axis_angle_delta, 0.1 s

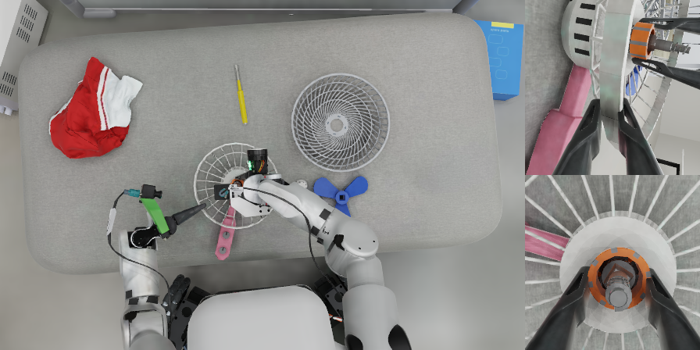R 296 26 65, 13 47 -87, 99 -6 12, 30. L 261 115 63, 35 -87 -36, 5 -36 93, 11. Camera 259 -16 1167, 5 -1 -100, -12 -99 1

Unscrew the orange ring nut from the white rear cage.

right position: -0.4 -0.1 -0.2; rotation: -0.42 -0.02 0.91 2.2; gripper: 4.1
left position: 0.0 0.0 0.0; gripper: 0.2
